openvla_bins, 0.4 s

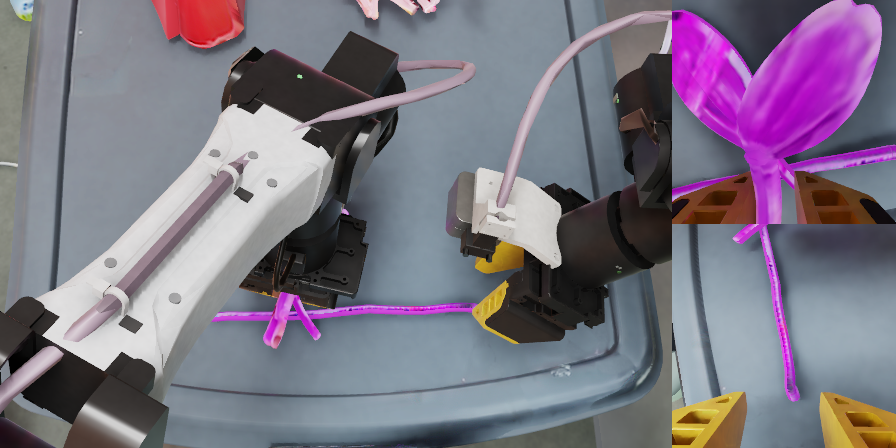R 120 50 700, -62 35 71, 13 -84 53, 37. L -34 50 723, -6 46 89, 97 22 -4, 16. Camera 718, 4 -39 -92

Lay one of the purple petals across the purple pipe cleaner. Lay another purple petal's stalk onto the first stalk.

128 128 127 128 128 128 103 131 126 128 129 128 128 0
